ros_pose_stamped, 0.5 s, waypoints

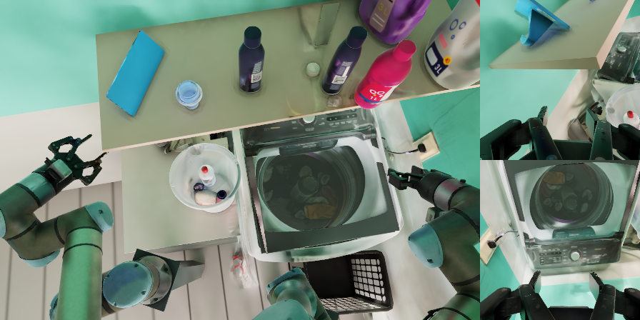R 507 -371 -81, 49 29 -82, -38 92 9, 68. L 324 480 -61, 84 -17 -52, -44 -76 -48, 56. Camera 154 -5 757, 29 9 -95, 28 -96 -1
right_pose: {position: {x: 0.5067, y: -0.3713, z: -0.0814}, orientation: {x: -0.174, y: 0.939, z: 0.100, w: 0.280}}
right_gripper: {position: 0.0684}
left_pose: {position: {x: 0.3241, y: 0.4798, z: -0.0614}, orientation: {x: -0.804, y: 0.332, z: -0.483, w: 0.097}}
left_gripper: {position: 0.0563}

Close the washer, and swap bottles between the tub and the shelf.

right_pose: {position: {x: 0.5578, y: -0.3014, z: 0.0823}, orientation: {x: -0.142, y: 0.959, z: 0.067, w: 0.235}}
right_gripper: {position: 0.0687}
left_pose: {position: {x: 0.3512, y: 0.3999, z: -0.1878}, orientation: {x: -0.702, y: 0.600, z: -0.351, w: 0.152}}
left_gripper: {position: 0.0569}
